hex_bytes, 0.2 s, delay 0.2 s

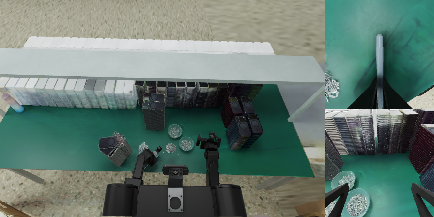R 294 1089 541, 3 37 93, 100 1 -3, 99. L -68 1341 457, 9 99 8, 69 0 -73, 7. Camera 1356, 1 82 57, 100 -1 0

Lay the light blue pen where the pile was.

8097E57FA80080080008F7FD8107FD80A8287E5FFF
